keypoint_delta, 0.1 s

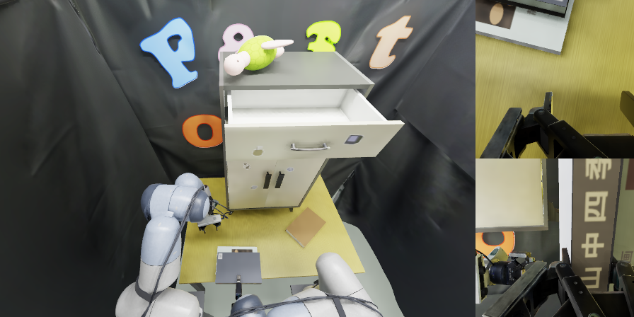R 18 1233 201, 0 6 100, 0 100 -6, 38. L -162 1172 451, 10 93 -36, -97 0 -26, 74. Camera 1309, 1 73 68, 100 -1 0

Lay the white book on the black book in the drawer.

R501477500500534497499458503 L500500500504500501496500499
